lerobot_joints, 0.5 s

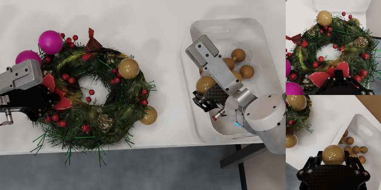R joints 70 54 -77 -87 54 51 3, 585 -288 152, 58 5 -81, 56 -75 35, 48. L joints -53 17 45 -40 -14 4 -59, 583 34 91, 23 -79 -57, -97 -25 -3, 1. Camera 294 -4 855, 36 -18 -92, -7 -98 17
{"right_j1.pos": 69.6, "right_j2.pos": 54.3, "right_j3.pos": -76.7, "right_j4.pos": -87.3, "right_j5.pos": 54.5, "right_j6.pos": 51.0, "right_j7.pos": 2.7, "right_grip.pos": 66, "left_j1.pos": -53.1, "left_j2.pos": 16.6, "left_j3.pos": 45.3, "left_j4.pos": -39.6, "left_j5.pos": -14.2, "left_j6.pos": 4.3, "left_j7.pos": -59.4, "left_grip.pos": 1}

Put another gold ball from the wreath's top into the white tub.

{"right_j1.pos": 72.4, "right_j2.pos": 55.7, "right_j3.pos": -78.8, "right_j4.pos": -81.3, "right_j5.pos": 50.9, "right_j6.pos": 49.9, "right_j7.pos": 8.1, "right_grip.pos": 6, "left_j1.pos": -52.5, "left_j2.pos": 16.8, "left_j3.pos": 46.3, "left_j4.pos": -38.3, "left_j5.pos": -13.3, "left_j6.pos": 5.1, "left_j7.pos": -59.7, "left_grip.pos": 4}
